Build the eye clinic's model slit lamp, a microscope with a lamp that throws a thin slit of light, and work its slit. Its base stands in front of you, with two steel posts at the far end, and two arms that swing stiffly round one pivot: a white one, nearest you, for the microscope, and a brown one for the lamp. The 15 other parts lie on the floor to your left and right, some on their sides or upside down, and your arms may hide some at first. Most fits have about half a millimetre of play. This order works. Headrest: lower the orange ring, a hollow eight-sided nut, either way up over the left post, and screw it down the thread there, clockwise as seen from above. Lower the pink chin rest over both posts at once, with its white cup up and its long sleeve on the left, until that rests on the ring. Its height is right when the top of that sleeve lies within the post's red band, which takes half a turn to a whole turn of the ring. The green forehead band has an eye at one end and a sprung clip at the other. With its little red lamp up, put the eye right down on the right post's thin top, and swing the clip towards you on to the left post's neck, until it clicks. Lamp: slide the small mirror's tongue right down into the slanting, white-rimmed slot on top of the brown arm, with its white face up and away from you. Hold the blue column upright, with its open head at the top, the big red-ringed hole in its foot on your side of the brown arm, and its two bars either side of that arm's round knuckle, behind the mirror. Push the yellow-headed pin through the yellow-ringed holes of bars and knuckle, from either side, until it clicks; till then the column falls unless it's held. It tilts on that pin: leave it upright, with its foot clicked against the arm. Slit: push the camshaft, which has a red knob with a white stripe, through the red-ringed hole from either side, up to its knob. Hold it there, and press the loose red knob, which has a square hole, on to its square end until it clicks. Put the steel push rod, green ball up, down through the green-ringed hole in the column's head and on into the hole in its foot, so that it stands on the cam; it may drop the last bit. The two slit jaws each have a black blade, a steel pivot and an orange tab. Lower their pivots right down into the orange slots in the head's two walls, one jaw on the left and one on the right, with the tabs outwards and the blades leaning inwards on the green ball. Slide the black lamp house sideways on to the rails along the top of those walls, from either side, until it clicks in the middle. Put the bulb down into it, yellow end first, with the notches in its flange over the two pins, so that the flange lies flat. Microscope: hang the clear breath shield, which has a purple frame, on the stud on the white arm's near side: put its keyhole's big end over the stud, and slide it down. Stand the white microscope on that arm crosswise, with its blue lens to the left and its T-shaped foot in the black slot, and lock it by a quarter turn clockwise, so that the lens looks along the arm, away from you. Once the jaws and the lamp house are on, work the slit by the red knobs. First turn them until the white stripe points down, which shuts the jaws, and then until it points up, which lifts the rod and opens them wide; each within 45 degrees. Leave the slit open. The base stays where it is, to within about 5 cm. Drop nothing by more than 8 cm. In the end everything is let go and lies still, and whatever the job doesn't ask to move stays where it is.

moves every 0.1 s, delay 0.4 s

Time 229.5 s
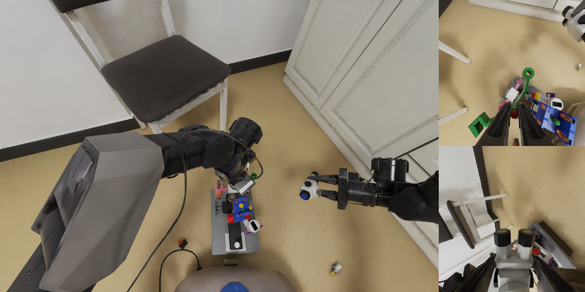C559 R567628294419549534527581447046 L510622295521597515562499421010

R490492499499498504490 L498503500
R490492499499499504490 L498504500499500501490
R491492500500499503490 L497504500
R491492499500498503490 L497505500
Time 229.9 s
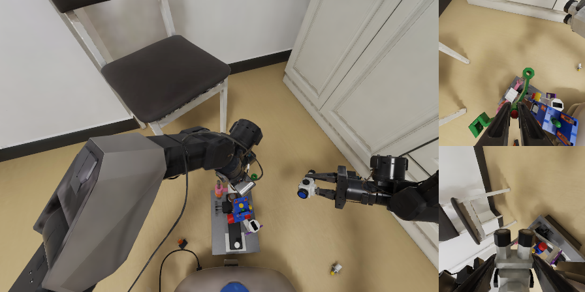C559 R563624293416544532522581446046 L510623295521597515561499421010

R492493500500498503490 L497504500
R494496500 L497503500
R495498500 L498503500
R496498500 L498503500
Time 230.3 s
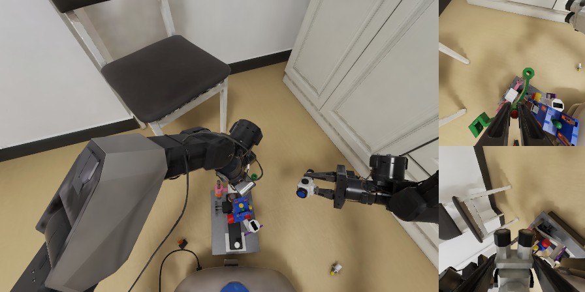C559 R561622293414542531520581445046 L510623295521597515561499421010

R496498500 L498503500
R496498500 L498501500
R497499500
hold
